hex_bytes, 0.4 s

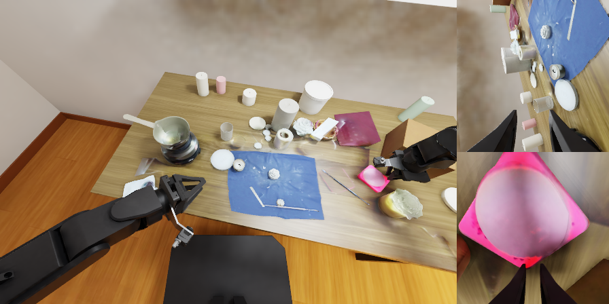R 583 553 233, 10 99 -1, 15 -1 99, 14. L -63 420 148, 75 39 53, -32 92 -23, 31. Base. Camera 579, 2 86 51, 100 -2 0

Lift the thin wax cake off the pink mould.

8057F482780F8127FDDA78017FC7FF800800800B1D800800800
